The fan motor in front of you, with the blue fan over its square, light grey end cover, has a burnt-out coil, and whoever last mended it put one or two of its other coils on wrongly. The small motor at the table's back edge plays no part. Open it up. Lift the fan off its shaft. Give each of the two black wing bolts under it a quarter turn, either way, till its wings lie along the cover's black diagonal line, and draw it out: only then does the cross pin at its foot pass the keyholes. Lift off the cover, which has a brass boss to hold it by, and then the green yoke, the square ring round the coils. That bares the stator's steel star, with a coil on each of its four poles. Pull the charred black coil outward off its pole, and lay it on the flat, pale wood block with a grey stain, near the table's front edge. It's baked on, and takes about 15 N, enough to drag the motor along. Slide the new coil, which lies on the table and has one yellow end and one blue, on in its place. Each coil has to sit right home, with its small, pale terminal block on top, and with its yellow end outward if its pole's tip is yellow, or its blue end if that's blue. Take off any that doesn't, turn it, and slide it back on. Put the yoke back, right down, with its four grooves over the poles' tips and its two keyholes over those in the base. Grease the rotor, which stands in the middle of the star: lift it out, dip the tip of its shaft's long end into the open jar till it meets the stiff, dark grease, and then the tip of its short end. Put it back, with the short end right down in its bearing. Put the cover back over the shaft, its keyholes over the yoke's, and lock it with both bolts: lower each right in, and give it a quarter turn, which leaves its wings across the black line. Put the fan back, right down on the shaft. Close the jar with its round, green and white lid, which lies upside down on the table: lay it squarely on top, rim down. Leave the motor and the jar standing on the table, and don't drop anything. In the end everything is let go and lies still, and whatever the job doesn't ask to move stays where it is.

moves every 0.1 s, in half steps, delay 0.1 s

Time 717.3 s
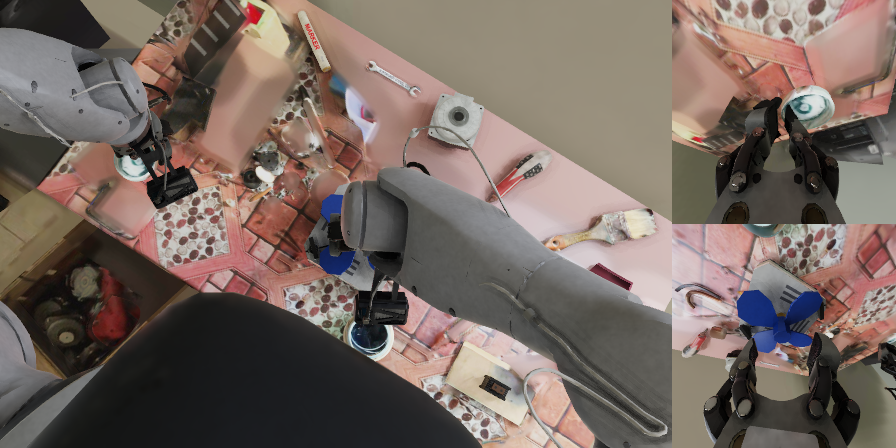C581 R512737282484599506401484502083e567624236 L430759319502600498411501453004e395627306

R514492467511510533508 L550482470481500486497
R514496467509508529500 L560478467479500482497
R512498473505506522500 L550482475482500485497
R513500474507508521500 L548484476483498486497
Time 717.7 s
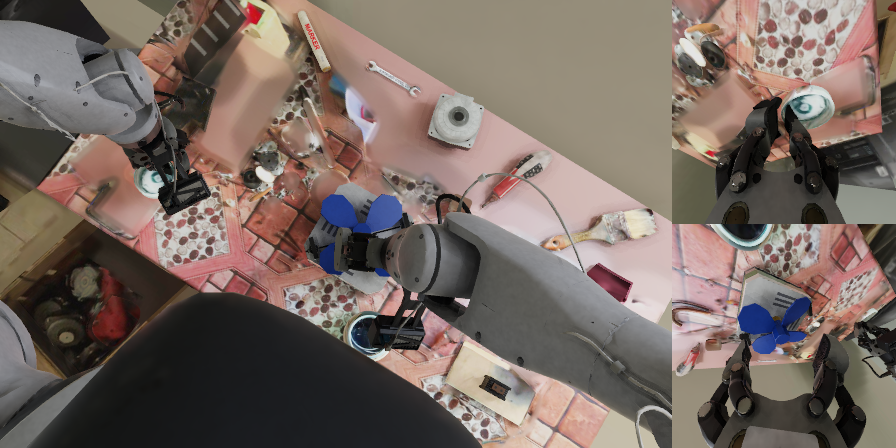C581 R514735277465592514407464505090e582627225 L440756311513598482412503453004e395626306

R509498475510508526500 L554482470480498484497
R511502471505506522500 L549484473482500485497e503510501
R512500473505506522500 L547484474482500485497e503514501
R511498474509506525500 L555482467479500482497
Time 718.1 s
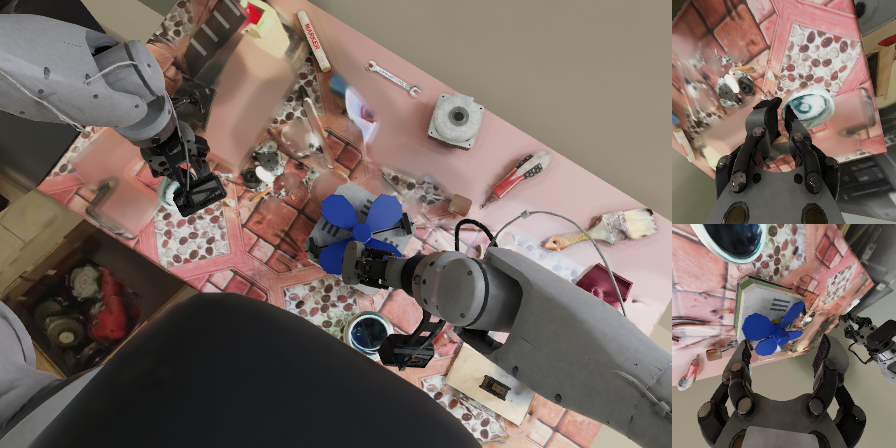C581 R514733273449583522415447505090e589630215 L451752305524592469412507452004e397627307

R512502473506508519500 L545486473482500487497
R512502473505508522500 L546484472482500487497
R510498472508506527500 L555482467479500482497
R513502474505508522500 L549486473482500485497
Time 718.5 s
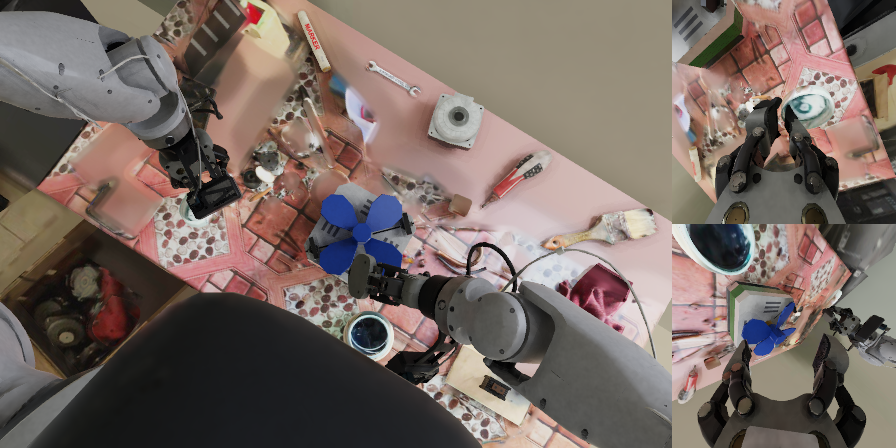C581 R516732268436571530426433504090e595633205 L462747298534582455413510451004e400630308

R513502474504508520500 L546486472482500487497
R511498474509506525500 L554482466477500483497e515526503
R512504473507506521500e512530450 L548486471482500485497e510526501
R513506474504508520500e510530451 L545488471483498486497
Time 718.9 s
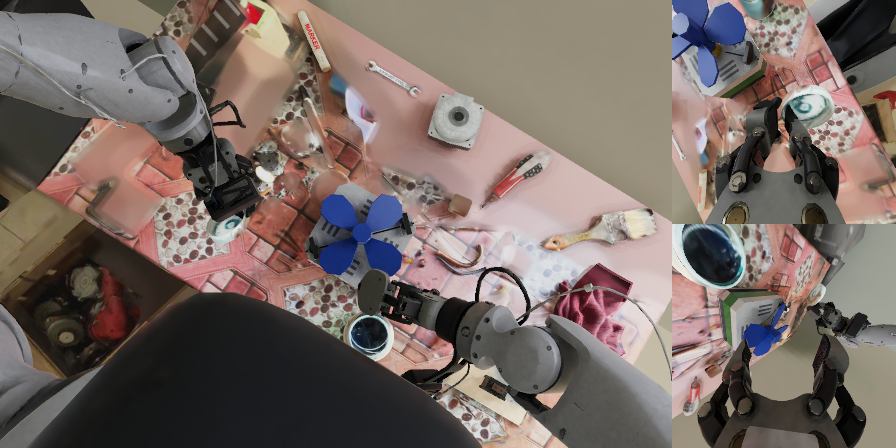C581 R517731264427559536438422502090e598638196 L471744291542571444414512450004e404633309

R509498475507508526500 L553482464477498483497
R511500478507506521500 L547484470481500486497
R513502477507506521500 L548486471483500486497
R512500473509508525500 L557482467479500482497
